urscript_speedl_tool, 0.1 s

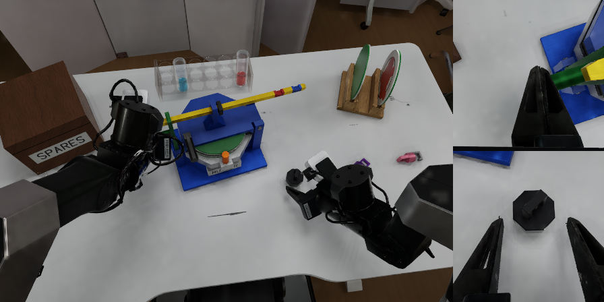R 163 682 268, -42 64 64, 83 -1 56, 56. L -153 589 330, 0 71 70, 100 1 -1, 0. Camera 721, 0 89 45, 100 0 0

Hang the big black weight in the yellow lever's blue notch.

speedl(in_tool([-0.011, 0.000, 0.043, 0.02, -0.05, -0.01]), a=5) # right
rq_move(114) # right
speedl(in_tool([0.000, 0.000, 0.000, 0.00, 0.00, 0.00]), a=5) # left
rq_move(255) # left
